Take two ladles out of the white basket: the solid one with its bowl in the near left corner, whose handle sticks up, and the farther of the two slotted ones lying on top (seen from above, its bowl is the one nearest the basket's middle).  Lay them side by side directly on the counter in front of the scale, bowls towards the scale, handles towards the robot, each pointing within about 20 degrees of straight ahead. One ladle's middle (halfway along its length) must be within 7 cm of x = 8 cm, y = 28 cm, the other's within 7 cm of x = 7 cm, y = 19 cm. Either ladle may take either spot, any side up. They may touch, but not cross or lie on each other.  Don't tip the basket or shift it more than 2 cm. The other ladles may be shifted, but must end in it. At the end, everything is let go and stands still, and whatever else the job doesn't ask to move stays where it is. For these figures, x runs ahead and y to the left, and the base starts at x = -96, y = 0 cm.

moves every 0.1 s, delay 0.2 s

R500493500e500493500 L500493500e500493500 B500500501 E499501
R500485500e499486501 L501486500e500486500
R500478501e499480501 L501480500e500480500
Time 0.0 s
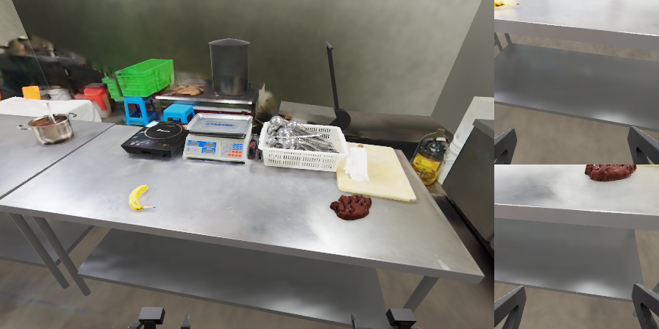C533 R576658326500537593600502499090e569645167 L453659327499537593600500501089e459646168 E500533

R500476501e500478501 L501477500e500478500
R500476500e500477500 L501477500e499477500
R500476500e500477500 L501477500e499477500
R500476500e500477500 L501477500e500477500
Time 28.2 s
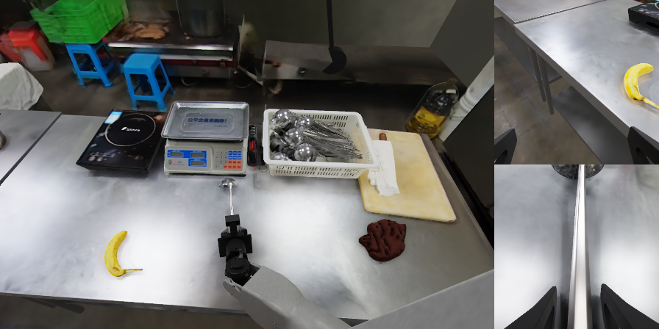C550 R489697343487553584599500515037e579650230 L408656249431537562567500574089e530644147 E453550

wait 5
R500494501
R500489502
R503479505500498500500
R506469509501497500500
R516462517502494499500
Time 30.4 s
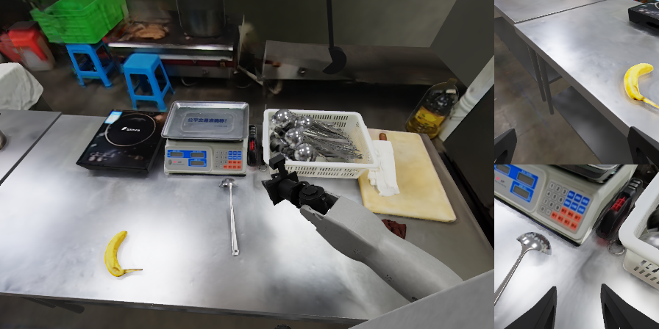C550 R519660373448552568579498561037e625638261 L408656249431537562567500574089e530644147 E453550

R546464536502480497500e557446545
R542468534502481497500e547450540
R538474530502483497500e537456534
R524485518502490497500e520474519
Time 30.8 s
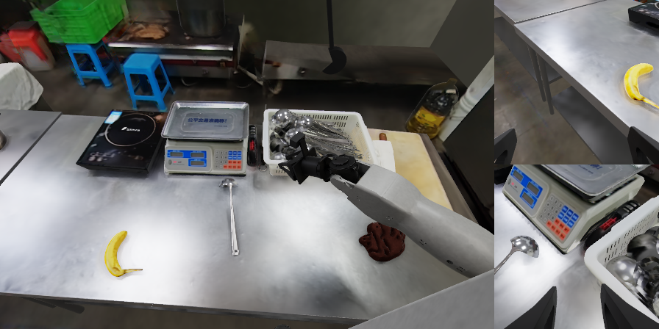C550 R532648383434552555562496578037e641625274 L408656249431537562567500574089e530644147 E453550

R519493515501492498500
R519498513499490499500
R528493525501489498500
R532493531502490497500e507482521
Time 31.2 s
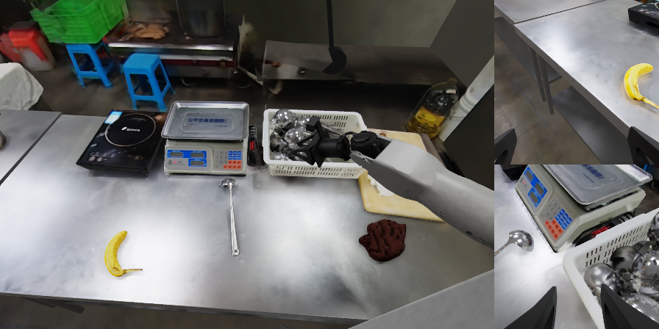C550 R540644390427553543549496587037e649615283 L408656249431537562567500574089e530644147 E453550

R527498526501489498500e501489519
R527501527501490499500
R518500519501494499500
R518497521502493498500
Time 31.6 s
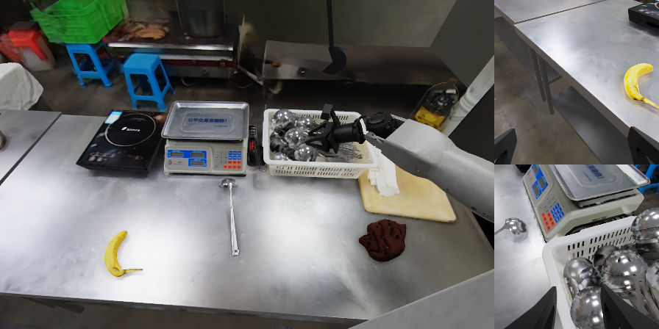C550 R552643400422553533536495593037e652608290 L408656249431537562567500574089e530644147 E453550

R520496521502489499500e495494520
R529501529501489498500e493493525
R519498524502495499500
R516496521502494500500
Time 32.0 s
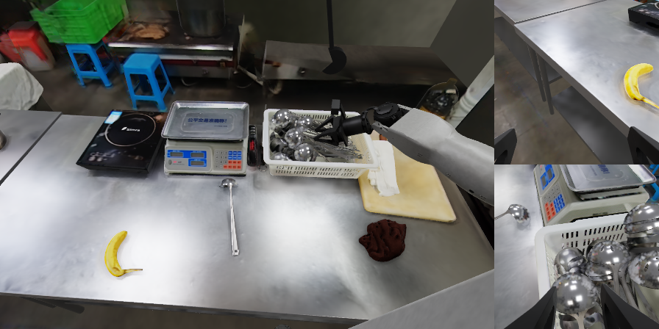C550 R561644408420555523523493597037e651605298 L408656249431537562567500574089e530644147 E453550

R518495521502489500500
R530499530501489498500
R520496523501494498500
R515494523502493499500
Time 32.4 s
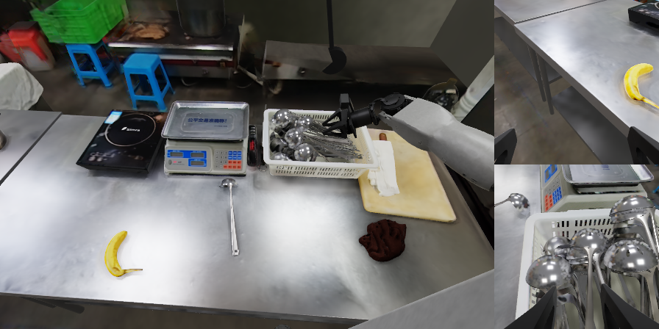C550 R569645416418555513511493599037e648602306 L408656249431537562567500574089e530644147 E453550

R514497522502490500500
R522502527501491498500
R515494524502494499500
R508490522502494500500
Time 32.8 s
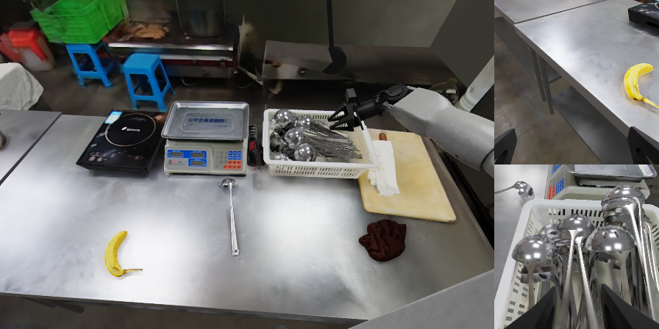C550 R576647423417556504500494600037e644597317 L408656249431537562567500574089e530644147 E453550

R504494518502493500500
R506498517502495499500
R505494516502496500500
R503494513501496500500
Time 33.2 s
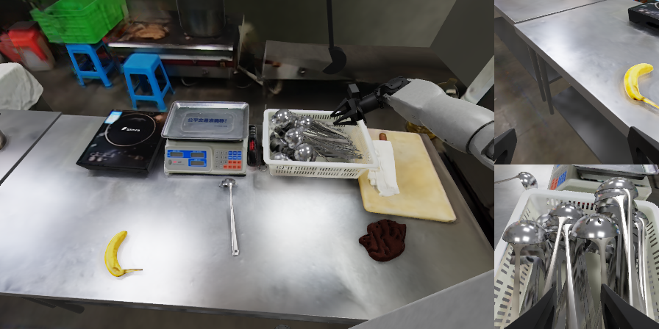C550 R578646430417556497492492599037e639594326 L408656249431537562567500574089e530644147 E453550

R502494511
R500494510502498501500
R499496509502497500500
R500501508501497499500
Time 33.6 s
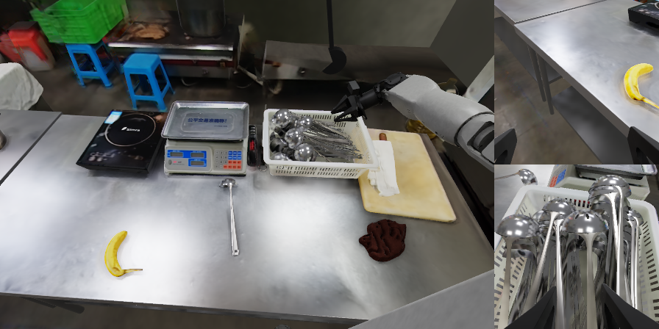C550 R579645433417556494487491599037e634593331 L408656249431537562567500574089e530644147 E453550

R499496509
R499496506
R500498502
hold
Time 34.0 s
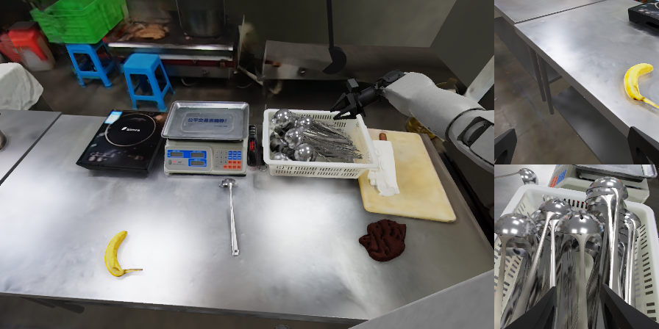C550 R578644436417555493485490598037e630593333 L408656249431537562567500574089e530644147 E453550

hold
hold
hold
hold
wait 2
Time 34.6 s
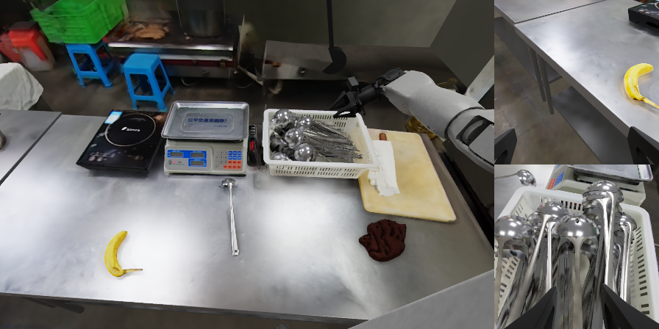C550 R578644436417556493485490598037e629594334 L408656249431537562567500574089e530644147 E453550

hold
R499507501499498500500
R498515501
R494525504497498500493
R489530505496498501493
R490522505497499501500e469509515
R487520505e472507513
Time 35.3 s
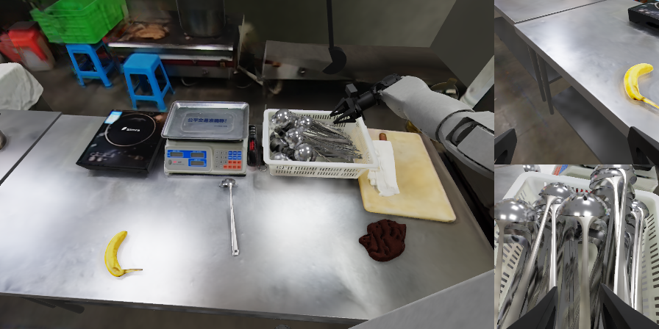C550 R580653435419558488482494598030e624596336 L408656249431537562567500574089e530644147 E453550

R484519503499499501500e474507511
R481514502
R481510501
R486506501
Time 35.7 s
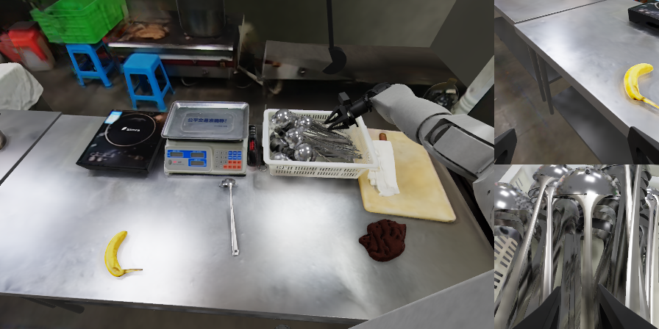C550 R576662436419558486481496598030e616599339 L408656249431537562567500574089e530644147 E453550

R489505500
R493502499
R496501499
R499499500500500501470
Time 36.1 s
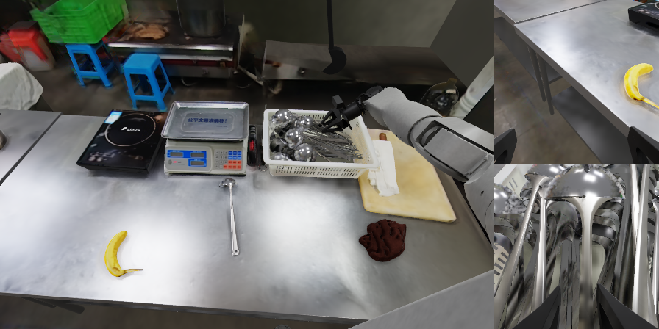C550 R572664436419557486481496598030e613601340 L408656249431537562567500574089e530644147 E453550

R498498502500500501470
R497498501500500501483
R497500499500500500491e503496500
R498499500500500500491e504496500
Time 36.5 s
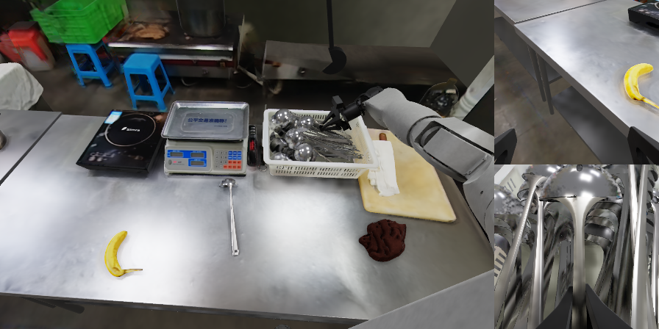C550 R572664436419557487481496598010e613601340 L408656249431537562567500574089e530644147 E453550

R499497500500500500491
R500492501
R500488500
R500479500
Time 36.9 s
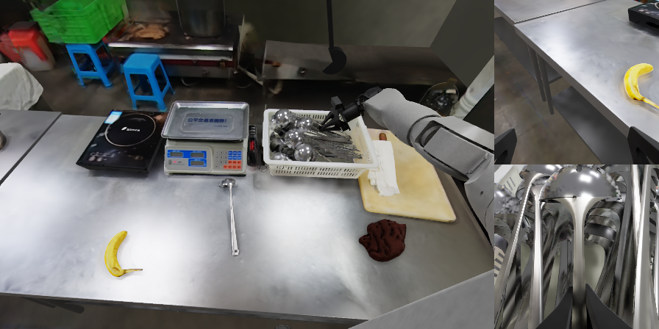C550 R571664436419557487481495598010e614600340 L408656249431537562567500574089e530644147 E453550

R502472500
R504463498501503495491
R504460495502506491491
R505466492501505490491e552451488
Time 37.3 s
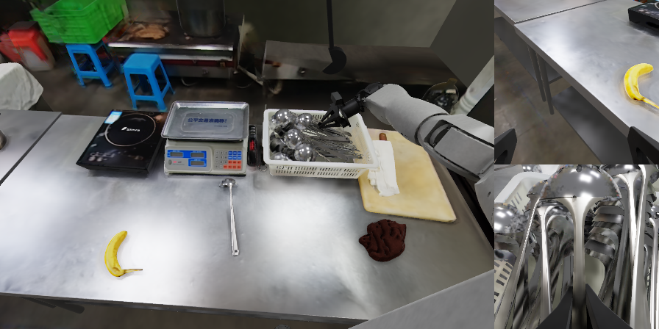C550 R570656435419556487481495598010e620597338 L408656249431537562567500574089e530644147 E453550

R503470490500505490491e547450490
R499470489500504490491e542450492
R498472490500504491491e536452493
R497474490500504491491e531455494
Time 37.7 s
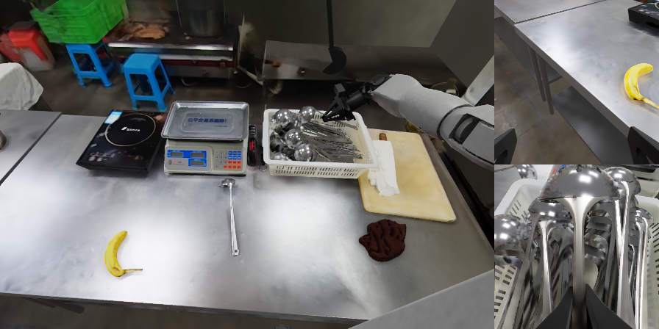C550 R572649435421561491485495599010e630590336 L408656249431537562567500574089e530644147 E453550

R496477489500504491491e527459494
R494480489500503492491e523464495
R494480489500503491491e521468494
R494482490499503492491e518474494
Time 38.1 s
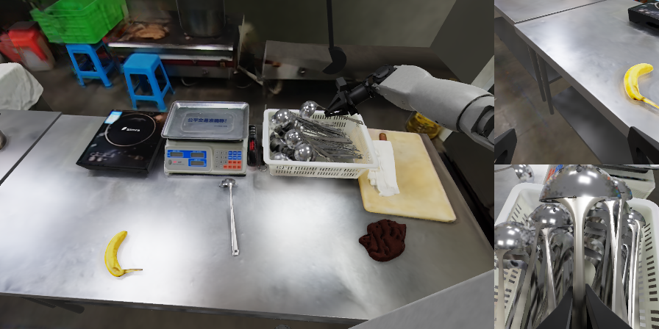C550 R572644434424565495488494599010e636582334 L408656249431537562567500574089e530644147 E453550

R494479489500503491491e517480491
R495485490500502493491e513485493
R496491491499502494491e509489495
R498498493499501496491
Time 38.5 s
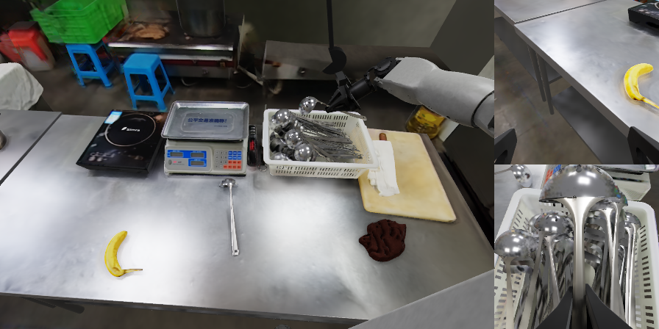C550 R571637433427569498491494599010e641578332 L408656249431537562567500574089e530644147 E453550

R498504495
R499506497
R498501499
R498500500
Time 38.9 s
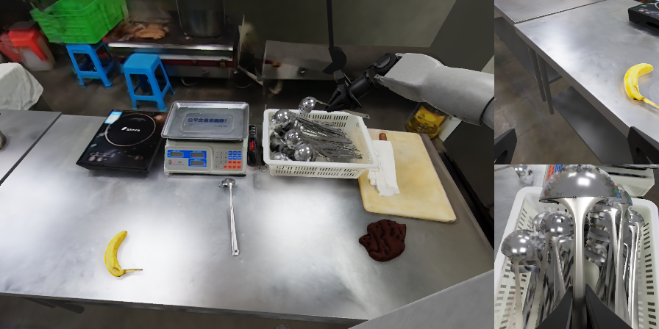C550 R571637430431572497491496600010e642576331 L408656249431537562567500574089e530644147 E453550

R498500500
hold
hold
R498498500
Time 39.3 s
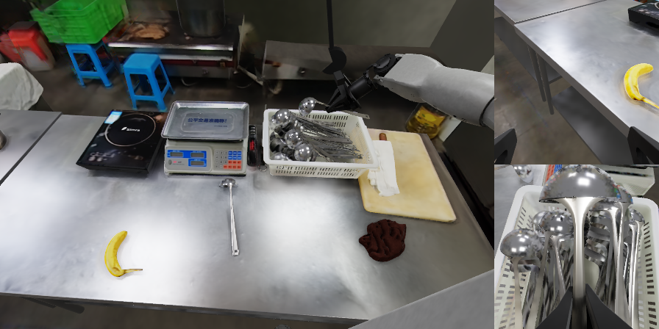C550 R571638430431572497491495600010e642576331 L408656249431537562567500574089e530644147 E453550

R499498500
R499498501
R499498500
hold
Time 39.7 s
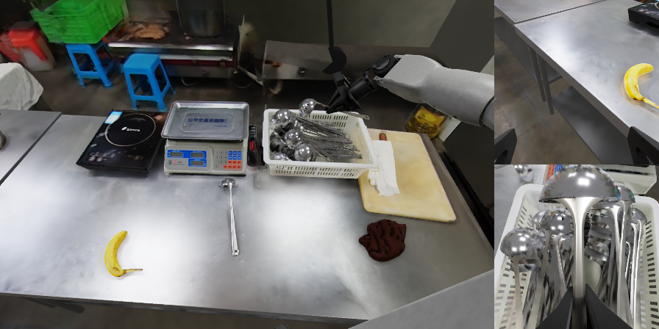C550 R570638430431572497491496600010e642576331 L408656249431537562567500574089e530644147 E453550

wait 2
R495499497499502500491
R490500494499504500491
R479501486498507500491
R472505479497510500491
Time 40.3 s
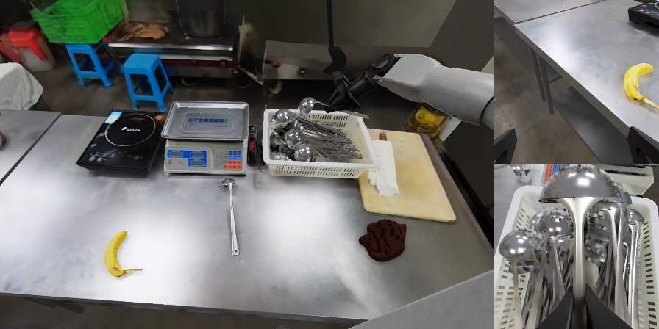C550 R568636431430572500494495600010e643577330 L408656249431537562567500574089e530644147 E453550

R480509480497506500491
R480507480497506501491
R476505482498510500491
R467501478498511501491
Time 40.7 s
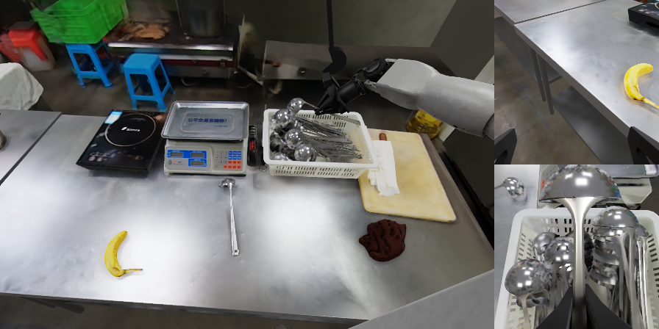C550 R560638425431572506506497600010e645582326 L408656249431537562567500574089e530644147 E453550

R478502481497505501491
R480502484498506501491
R476501486498510500491e498519489
R465499477498510502491
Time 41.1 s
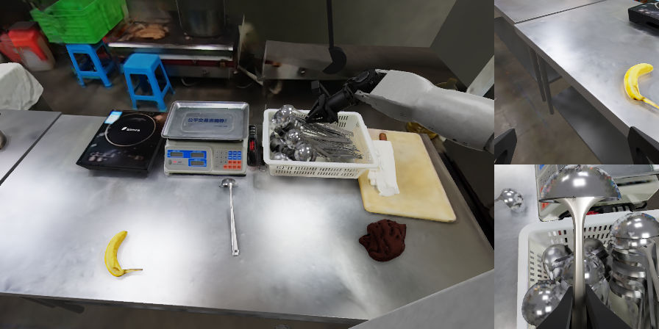C550 R551640419433573513518499598010e646587321 L408656249431537562567500574089e530644147 E453550

R463500475497509503491
R467502477497510502491
R466501478497510501491
R477497486499506501491
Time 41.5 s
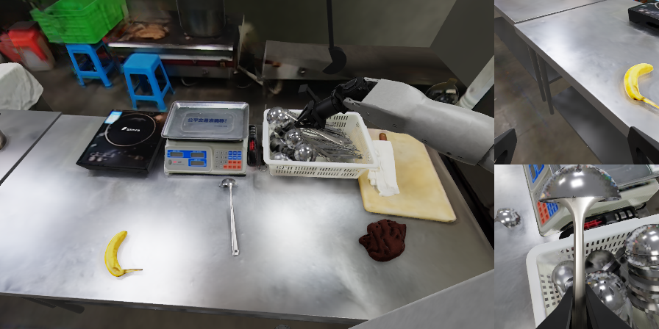C550 R539641411435573521533502594010e645595317 L408656249431537562567500574089e530644147 E453550

R476495486499506502491
R474497486499509501491e492513497
R466500480497511502491e488517497
R475499481497504502491
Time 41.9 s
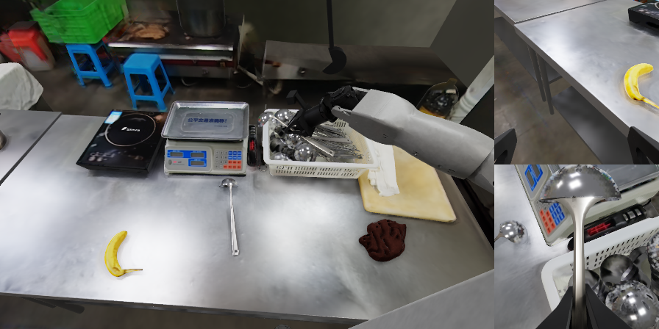C550 R530641407438573530546502589010e642602315 L408656249431537562567500574089e530644147 E453550

R479500487499506501491
R475501489499510501491
R465502481498510502491e479524497
R460507473496508504491e480520498
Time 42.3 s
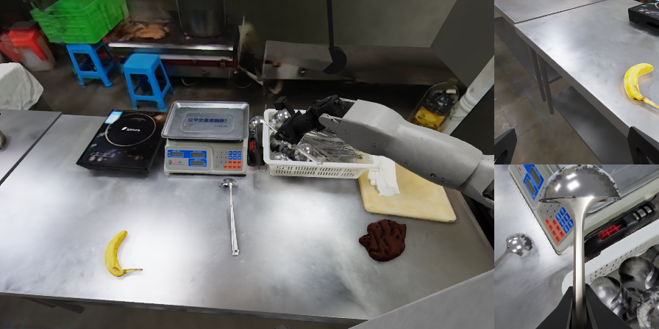C550 R522643401443574536556503583010e637609313 L408656249431537562567500574089e530644147 E453550

R468506482499508501491
R470506487500510501491
R465509483498510503491e468529491
R463515477496508503491e471523494
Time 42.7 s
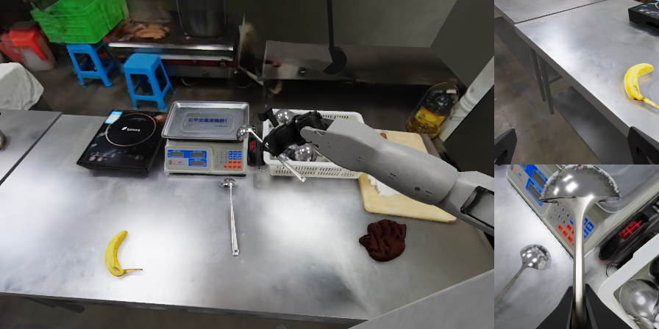C550 R510647394447574542567506574010e628620310 L408656249431537562567500574089e530644147 E453550

R465513480497508502491
R481501496500506501491
R475505490499506503491e484506503
R473511486499507501491e484504505
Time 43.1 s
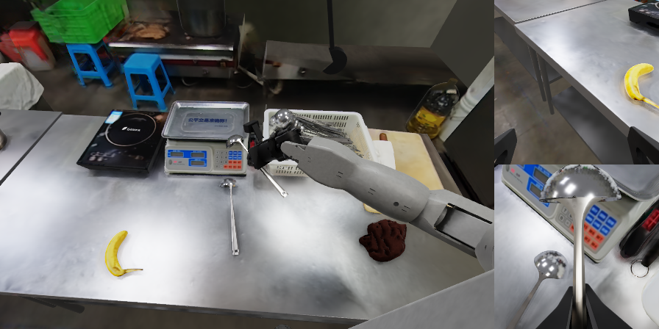C550 R499654386451575544575510566010e618629307 L408656249431537562567500574089e530644147 E453550

R471514485499509500491
R467511485498509502491
R465513483497509503491e466517492
R465516480497509502491e468514493
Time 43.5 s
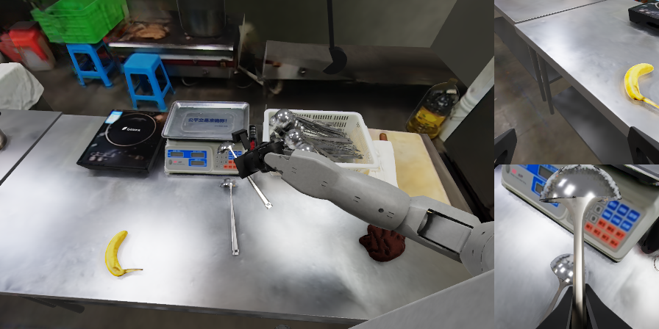C550 R490660381457576549582511556010e609635305 L408656249431537562567500574089e530644147 E453550

R479507489499505501491
R481504496500507501491
R475511490499508501491
R467514484498510502491
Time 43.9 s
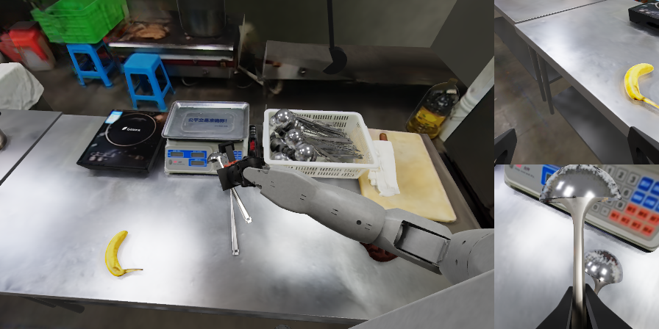C550 R481665375461577551587513548010e597641300 L408656249431537562567500574089e530644147 E453550

R464520477497508502491
R468521482498509502491
R473522485498508501491e446519449
R472530485497508501491e449514455
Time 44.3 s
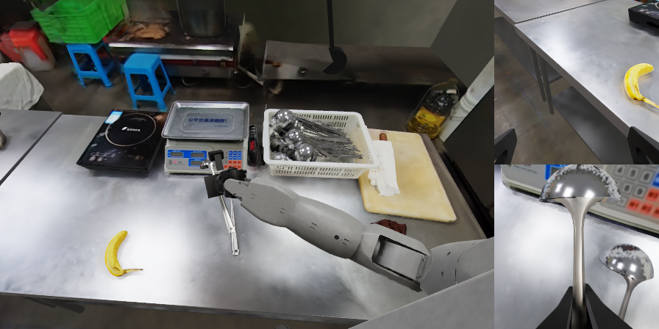C550 R471672370466577554592514537010e584647291 L408656249431537562567500574089e530644147 E453550

R473534484497508501491e454510460
R475530485497507501491e461506467
R482523489497504501491
R489515495499502501491
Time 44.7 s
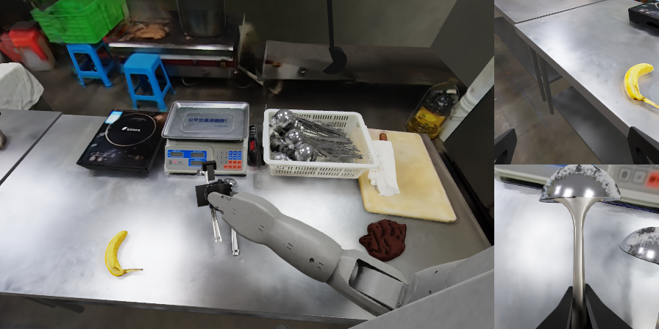C550 R463685365473579555595514527010e570652277 L408656249431537562567500574089e530644147 E453550

R496509503501502501491e483500483
R497508502e480500478
R494508494498502501491
R489508487
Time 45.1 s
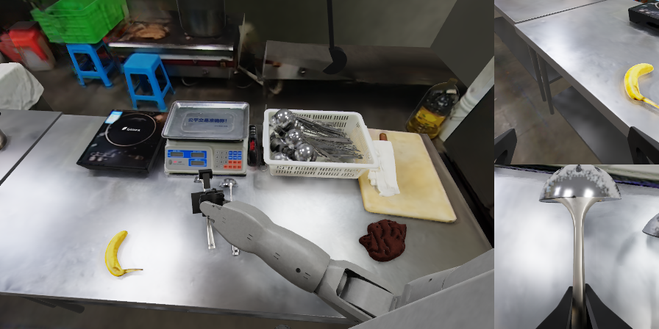C550 R464688369475578558596514523010e564653272 L408656249431537562567500574089e530644147 E453550

R494506494
R498506498e491499489
R500505501e489499487
R499505499
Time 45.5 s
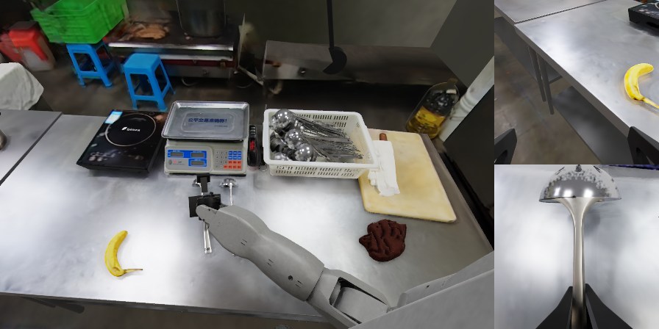C550 R461691365473578556596516524010e560653268 L408656249431537562567500574089e530644147 E453550

R493505492
R496502495
R498499498
R498498499500500500529
